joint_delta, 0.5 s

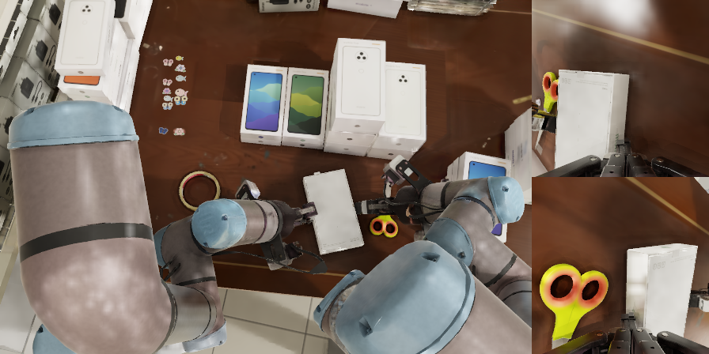R joints 50 -94 151 -124 -58 -59, 320 -188 26, 9 62 -78, -25 77 59, 0. L joints 19 -68 152 -209 -85 -91, 288 -77 21, 27 -51 -81, -29 76 -58, 0. Camera 63 -15 1015, 29 3 -96, 10 -99 0

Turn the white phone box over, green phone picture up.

R468463546458524565499 L546515480489459641500
